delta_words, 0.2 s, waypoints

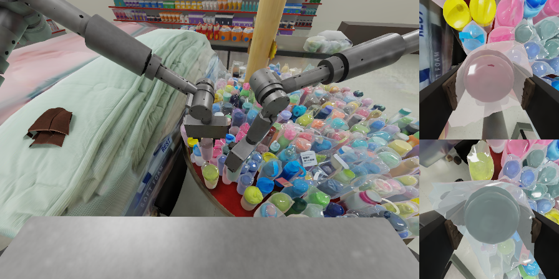R 100 466 286, -13 99 11, 67 0 75, 50. L -10 485 401, 1 98 17, 100 0 -5, 50. Base. Head 0 49. Camera 751, 0 75 66, 100 0 0

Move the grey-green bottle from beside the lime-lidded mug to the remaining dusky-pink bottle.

R right 3 down 29 near 1 tipaway 0 close 7 L right 0 close 7 E500500
